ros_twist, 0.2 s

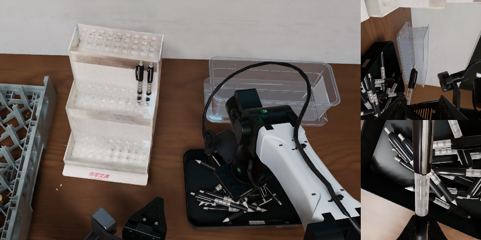R 319 -203 122, -1 -1 -100, 51 -86 0, 9. L 269 -42 163, 92 -34 -18, 19 -1 98, 28. Camera 2 -7 879, 53 -10 -84, -4 -100 9

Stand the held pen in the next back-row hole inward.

right_twist: {linear: {x: 0.010, y: 0.185, z: 0.084}, angular: {x: -0.03, y: 0.05, z: 1.76}}
right_gripper: {position: 0.000}
left_twist: {linear: {x: 0.002, y: 0.001, z: 0.004}, angular: {x: -0.01, y: -0.01, z: 0.01}}
left_gripper: {position: 0.028}
